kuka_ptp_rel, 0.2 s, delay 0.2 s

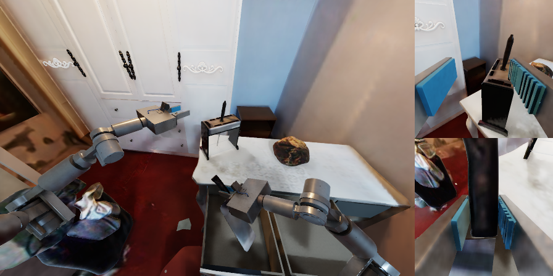R joints 127 -77 43 113 -151 73 14, 346 -74 74, 54 59 -60, 74 -68 0, 26. L joints -132 -69 139 -105 -22 32 -24, 583 111 319, 71 -70 -9, -70 -71 0, 55. Torso joints 46. Base. Camera 58 1 593, 77 0 -63, 0 -100 0

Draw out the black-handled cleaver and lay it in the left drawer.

R: PTP_REL {A1 0.26, A2 -0.15, A3 -0.55, A4 -1.32, A5 0.26, A6 0.84, A7 -0.10}
R: GRIP(0.0)
L: GRIP(55.4)
